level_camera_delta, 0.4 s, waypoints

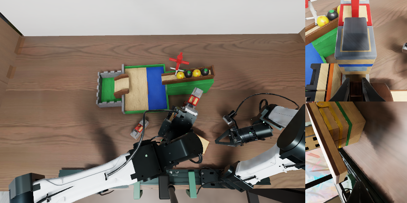R 264 736 88, -85 49 -18, 50 86 -5, 0. L 94 567 140, 40 58 71, 87 0 -49, 13. Camera 806, -2 94 34, 100 2 0

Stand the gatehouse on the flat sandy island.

R486504500501500503500 L500500500500500500487
